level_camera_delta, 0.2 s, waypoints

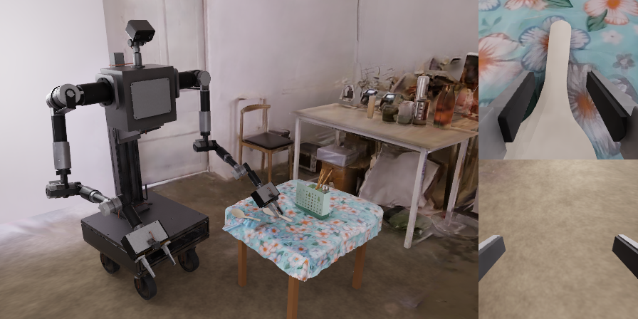R -274 822 1119, 57 67 -48, -65 0 -76, 82. L 204 911 1685, 56 71 -43, -60 -1 -80, 37. Base. Camera 945, 0 34 94, 100 0 0

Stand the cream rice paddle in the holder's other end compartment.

R500500500500500500500 L499502501500500500498 B500500500
